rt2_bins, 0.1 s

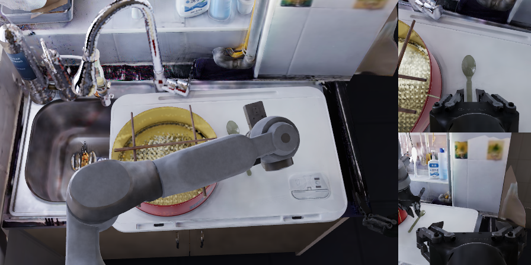R 421 -348 160, 93 24 -27, 25 -97 2, 102. L 596 -72 31, 41 10 -91, 24 -97 0, 24. Camera 95 64 1095, 46 -2 -89, -5 -100 0

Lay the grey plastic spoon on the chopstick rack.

0 128 128 128 128 128 128 0 128 128 128 128 128 128 194
